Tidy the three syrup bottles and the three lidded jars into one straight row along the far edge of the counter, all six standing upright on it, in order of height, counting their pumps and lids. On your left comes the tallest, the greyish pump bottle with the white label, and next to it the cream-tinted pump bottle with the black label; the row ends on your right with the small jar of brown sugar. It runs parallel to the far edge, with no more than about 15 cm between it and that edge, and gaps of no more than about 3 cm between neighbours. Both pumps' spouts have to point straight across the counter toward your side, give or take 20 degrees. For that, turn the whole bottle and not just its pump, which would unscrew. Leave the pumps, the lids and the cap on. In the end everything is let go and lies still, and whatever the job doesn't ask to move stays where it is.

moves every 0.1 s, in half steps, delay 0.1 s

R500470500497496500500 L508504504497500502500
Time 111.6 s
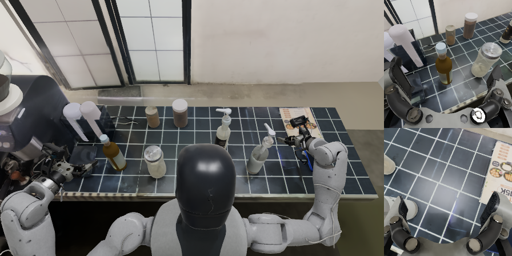C556 R619731398473559576594499534121e635741290 L398687350533524591594503465121e393724236

R500440497496494498500 L516510511494500502500
R509448498 L513508508
R508450497499498496500e522400469 L512506506497500502500
R500440497496492498500e518348451 L513508508495500504500
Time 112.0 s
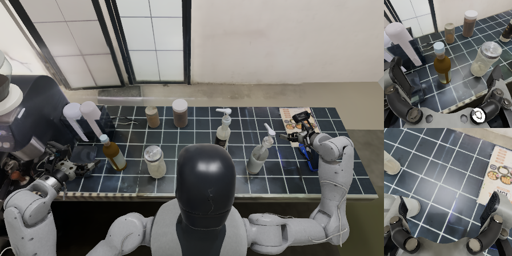C556 R618722397470560574593500538121e638729289 L400688351533526591594503465121e393723236

R512432496493494490500 L517510510492500503500
R513464498491500492500 L511506504
R507462500492500493500e484398485 L511506504497502502500
R496446501495494496500e475392494 L513508508497502502500
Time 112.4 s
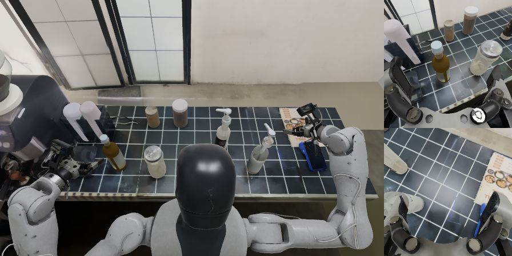C556 R618711397467562571591500542121e639705283 L402690352532530590594503466121e392722237

R503428500494496492500 L516510511495500504500
R501458502495498494500 L510506507
R494460505495498494500 L512506506497502502500
R484448505495494496500 L513508508496500501500
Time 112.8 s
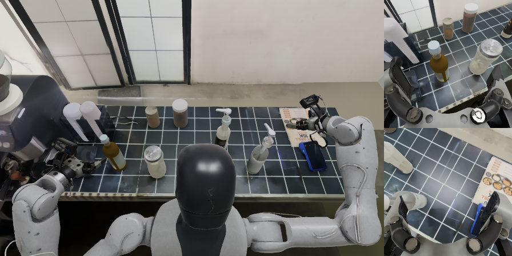C556 R617700396466565568589499545121e634688284 L404691354532532589594503465121e391721238

R479430508496494495500 L516510508494500502500
R488458507496496495500 L511506504
R476466511496498495500 L512508509497502502500
R461462514495496496500e458444524 L516512511495502504500
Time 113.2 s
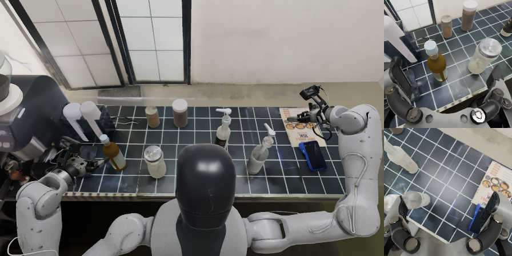C556 R613689397465567565587499548121e628678288 L406692355532535588594503465121e390720238

R462462513496496495500e458448521 L516510508
R463476518495500494500 L516510511495500504500
R448484521 L518514514494500502500
R435488524496500498500 L524516515494504502500
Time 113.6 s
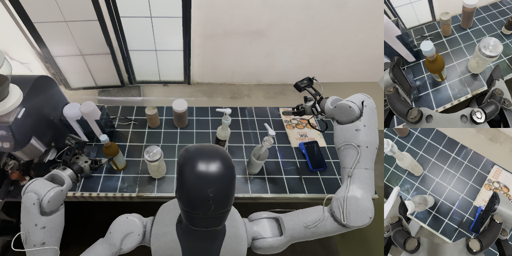C556 R605682400465569563587499550121e621670292 L409695357531539587594503465121e389718240

R432496523496500498500 L522518513494504502500
R431504524498502497500 L521518514
R431506524498502497500e465470514 L521518514497502502500
R432510523498502497500e464472515 L521520514495504504500
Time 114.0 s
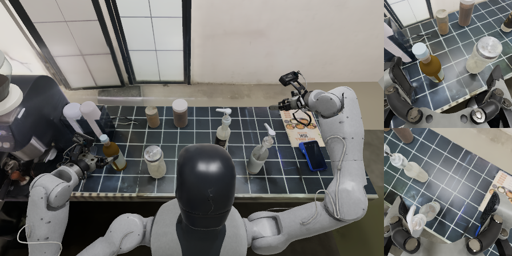C556 R591681405466570562587499549121e616665296 L413697360532541585593503463121e388716242

R437514522496504495500 L521520514496504501500
R434518522 L521520514497504500500
R432516523497502500500 L521522514
R434520522497504500500 L520522513497504502500
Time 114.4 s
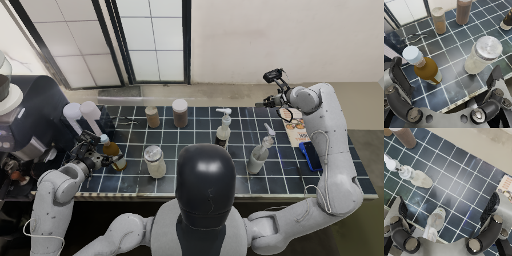C556 R578683410468571562588499547121e609660299 L417701363534543584592503461121e386715244

R434520522498504497500 L520522513496506501500
R431520522498504497500 L520522513
R432520523499504498500 L520524513500504500500
R434522522499504498500 L520524510500506500500
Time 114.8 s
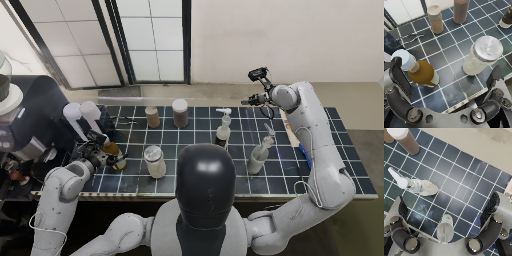C556 R565685415471572563590499543121e603657303 L421705366536544582591503459121e385714246

R433522520498506497500 L519526508
R432522519498506497500 L519526508502506499500
R430520520499504498500e466496531 L519526508502506499500
R433520520497504500500e466500531 L518526507500506497500
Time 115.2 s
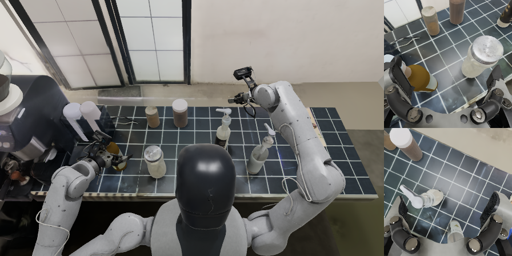C556 R552689420475572564592498539121e595655307 L425709368539543581589503455121e385714246

R433520520498506501500 L518526507503506498500
R433522520500508500500 L516528505503506498500
R433522520500506497500 L517528502502506496500
R433524520500506497500 L515528504502506496500
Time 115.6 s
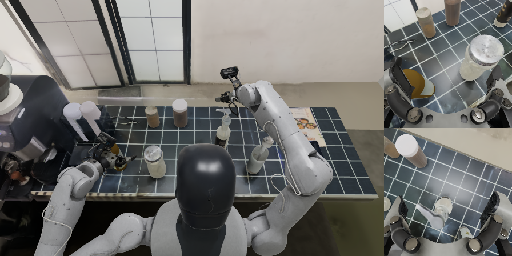C556 R539692424477572565594499534121e588654313 L428714370544540581587503451121e385715246

R432524519502506499500 L514528502505506496500
R432528516503506500500 L516530501505506496500
R433530518503506500500 L514530499504506495500
R435534516503506500500 L514528499504508495500
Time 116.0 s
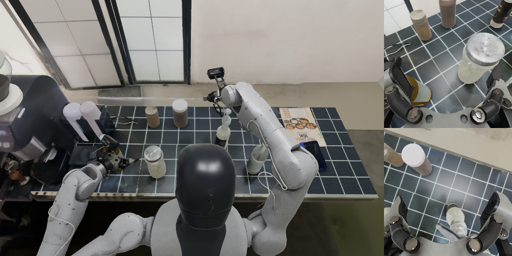C556 R526696429481571568596498528121e579655317 L431719370548535580585503448121e386715245

R436536515506508501500 L513530498504508495500
R437540512506506501500 L513530498505506494500
R437544510506504501500 L512530496505506494500
R443550510508504501500 L512528493505508494500
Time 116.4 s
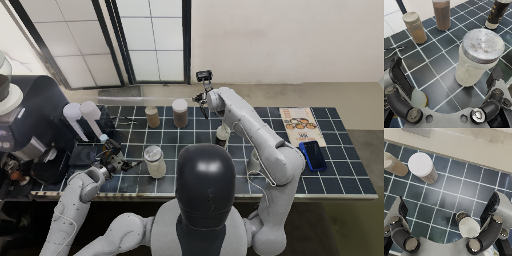C556 R513702432484567573597499523121e571657322 L434724370554530579582502443121e386716244

R446556508511504502500e485518526 L511526494505508494500
R451562504512504503500e490520527 L508526494505506494500
R451564502512502503500 L508526491507506492500
R456566501514502502500 L506526488507508492500
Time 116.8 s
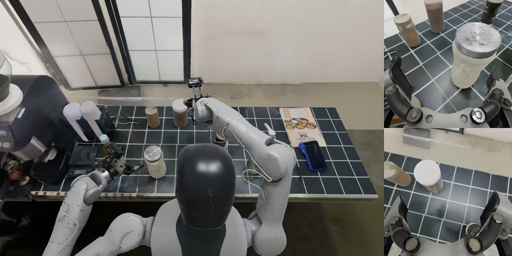C556 R503711435485558580598499519121e568660326 L437729368560523577579502438121e387718243

R457568500514502502500 L505528486505508494500
R460574497514502502500 L503526488505506494500
R463574498514502502500 L504524485504508492500
R465576496514502502500 L502522483504508492500
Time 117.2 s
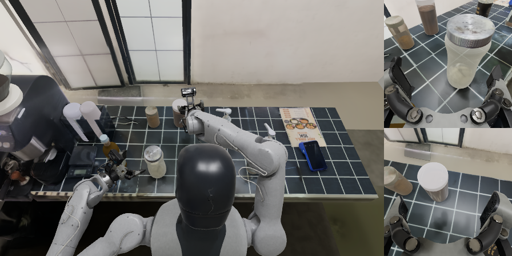C556 R495723437486546588599499516121e564665332 L438734365566517574575501433121e388720242

R465574496517500502500 L502522483505506494500
R478552494508498501500 L500514490502504496500
R482550493506500501500 L498512491502504496500
R483538500512502503500e472526516 L502510489505504496500
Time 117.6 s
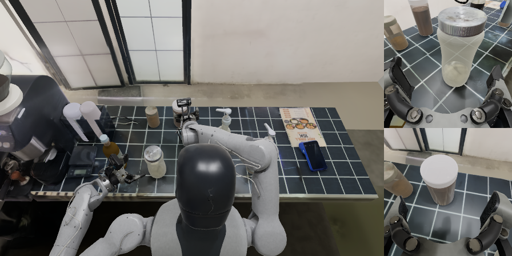C556 R490733437486536592599499515121e561673339 L439738362570512571571500430121e389722241

R479554496508500501500e469528516 L502512489502504496500
R488532497 L500508493e497486502
R490528497503500500500 L498506497502502499500e495484504
R490522500506500501500 L500510493
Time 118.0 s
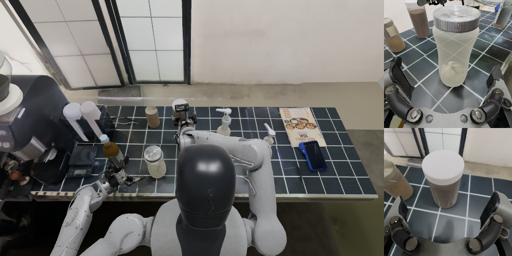C556 R487740437486530594599500515121e557677341 L439739360572509569569500428121e389722241

R490528497504500499500 L500510493500502497500
R494522499 L501508494
R494520499503502500500 L498506497e495486504
R496516501 L498502497502502499500e494482505
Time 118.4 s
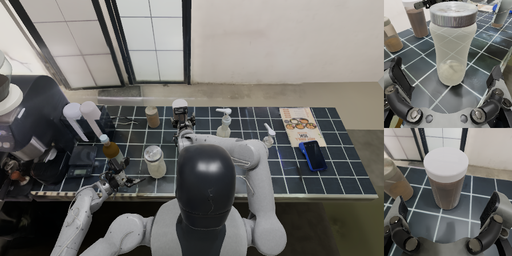C556 R486743438486526596599500514121e556681343 L439740359573507568568500427121e389721241

R493516498503500500500 L499506496
R496512498 L500506497
R496516498502500499500 L500506497
R497512500 L500504497500502500500
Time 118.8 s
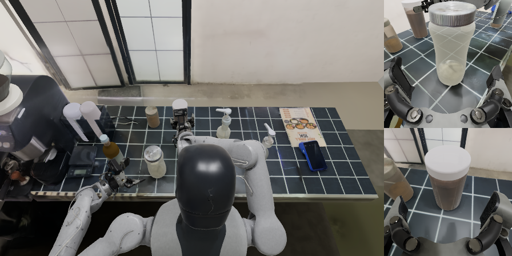C556 R485745438486523596599500514121e555683344 L439741359573507568568500426121e388719241

R499508498 Le494486505
R500504500 Le495486504
L499504498
R500504500
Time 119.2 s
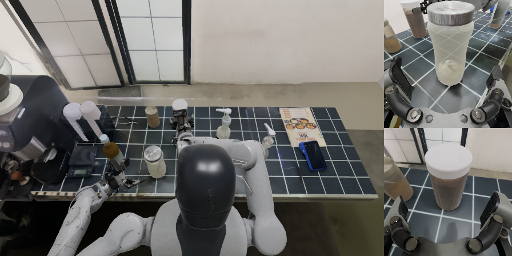C556 R484746438486523596599500514121e554684345 L440741358574506567567500426121e388718242

R502504499
hold
hold
hold
hold
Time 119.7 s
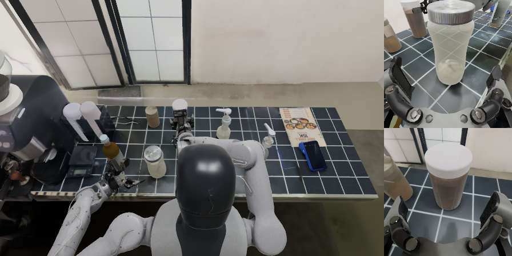C556 R484746437486523596599499514121e554684345 L439741358574507567567500426121e388718241

hold
R494510519
R490520540
R488526547
R488526547
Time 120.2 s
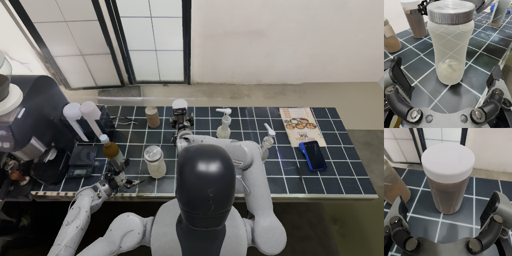C556 R484749443487523596599499514121e552688346 L439741358574507567567500426121e388718241

R488524544
R489520538e490544513
R491516532e497542512
R498512517
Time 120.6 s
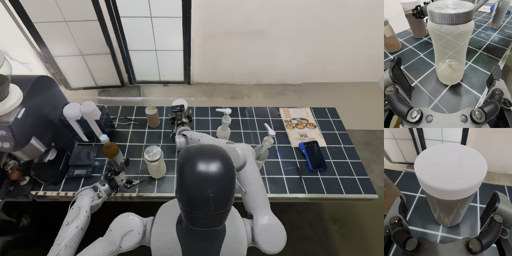C556 R482753451486523596599498514121e548695348 L439741358574507567567500426121e388718241

R498508514
R495506516
R494508515
R494506512
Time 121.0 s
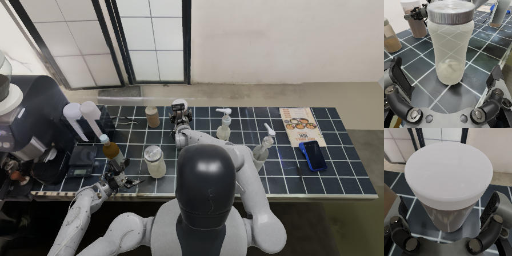C556 R482755455487523596599499514121e547700348 L439741358574507567567500426121e388718241

R496506511e502522506
R496506511e502522506
R500510513
R500504510
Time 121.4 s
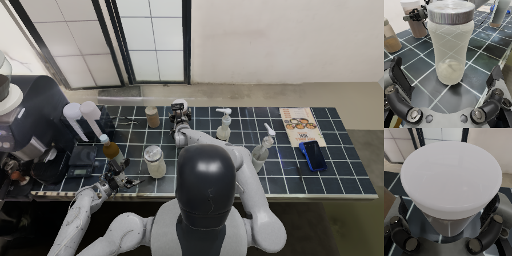C556 R481756457487523596599499514121e546703349 L439741358574507567567500426121e388718241

R495500504
R496500501
R496500498
hold
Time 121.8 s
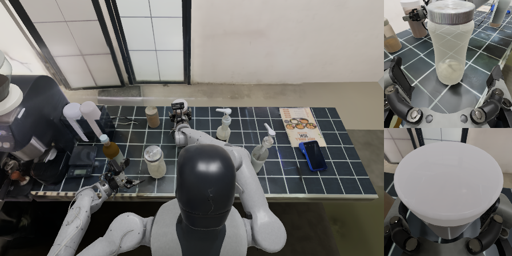C556 R481757458487523596599499513121e546704349 L439741358574507567567500426121e388718241

hold
hold
R498498501501500502463
R498498501501500502463
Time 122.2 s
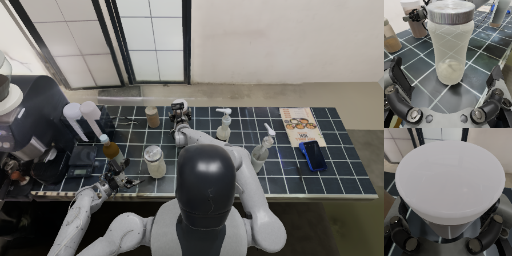C556 R481757458487523596599499514115e546704349 L439741358574507567567500426121e388718241

R500500500500500500476
R499502498500500500490
R499502498500500500490
R500502500500500500490
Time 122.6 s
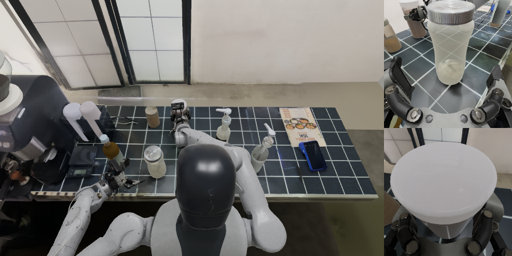C556 R481756458487523597599499514094e546704349 L439741358574507567567500426121e388718241

R500490500
R500478500
R500462500
R504444505
R506450508
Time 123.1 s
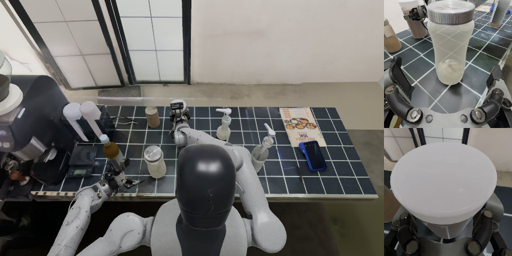C556 R480755457486525596599499515094e546702349 L439741358574507567567500426121e388718241

R507466510
R505482506
R505482506
R505482506
R506482508
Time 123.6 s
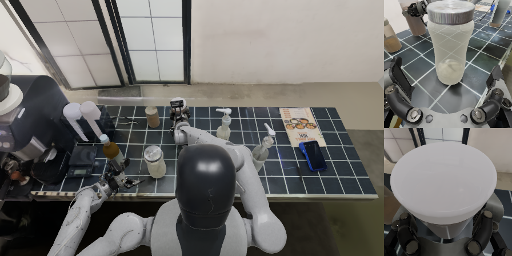C556 R480752457486525596599499514094e547700348 L439741358574507567567500426121e388718241

R503484508
R502490506
R501494502
hold
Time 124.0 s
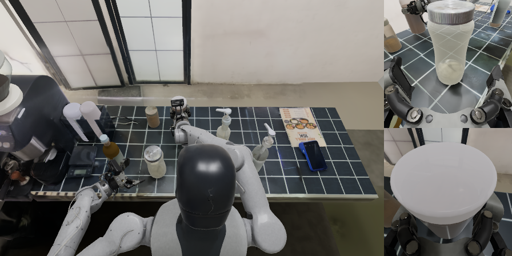C556 R481750458487523596599500514094e547699348 L439741358574507567567500426121e388718241

hold
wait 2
R511472492
R520444483
R530410477
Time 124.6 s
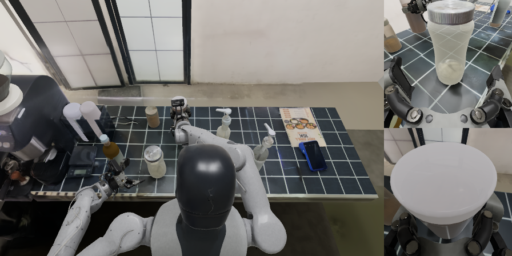C556 R482747456487524596599499514094e549696348 L439741358574507567567500426121e388718241

R537396472
R541390472500498500490
R543392470
R544392472501496502490
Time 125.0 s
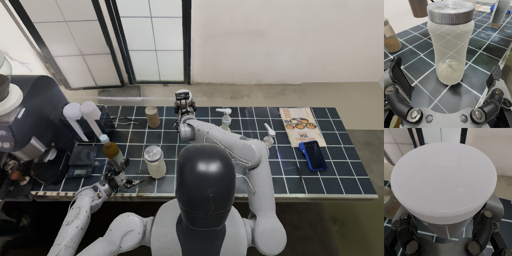C556 R489727450486524596599499515094e559680343 L439741358574507567567500426121e388718241

R544392472501494502490
R549390476501490502490
R552390479501488502490
R564398485503484500490
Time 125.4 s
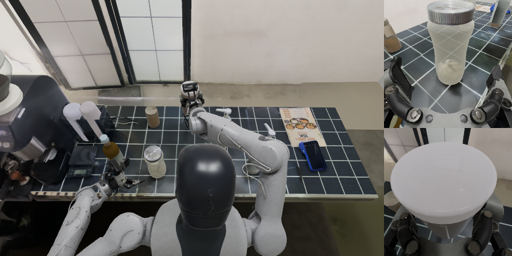C556 R497707445480524595598499521094e571667334 L439741358574507567567500426121e388718241

R570404490503478500490
R575428494501478502490
R573444498500478503490
R570466497498476501490
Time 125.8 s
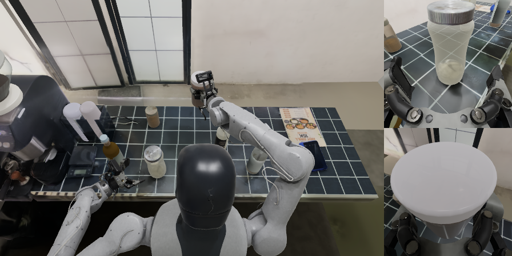C556 R509690442463523590592499538094e585661324 L439741358574507567567500426121e388718241

R574468499500474503490
R578476497500474503490e572528489
R579482498500476503490
R576494498498476504490
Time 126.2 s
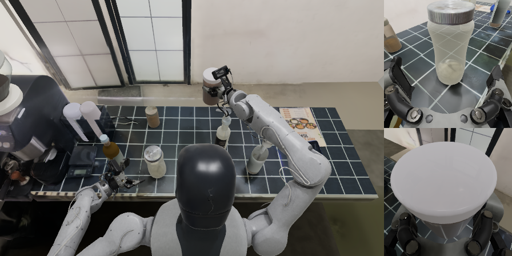C556 R522684440445523580582498557094e598664321 L439741358574507567567500426121e388718241

R576500498498476501490
R577508500497476502490
R576512501498478504490
R574524505500482503490
